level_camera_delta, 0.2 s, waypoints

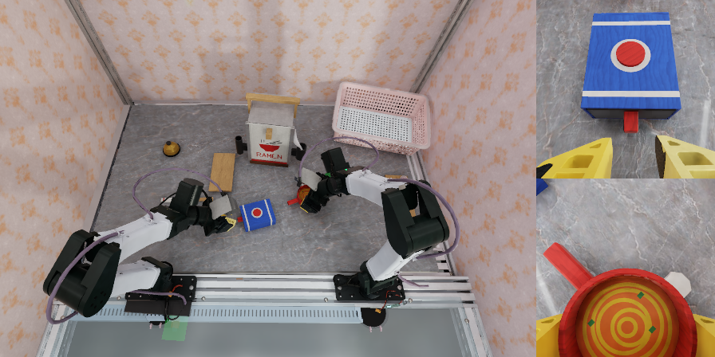R 142 901 461, -45 87 21, 42 0 91, 72. L -112 876 369, 71 66 23, 31 -1 -95, 27. Camera 939, 1 86 50, 100 -1 0

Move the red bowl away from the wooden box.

R501488494497498500459 L500500500500500500501
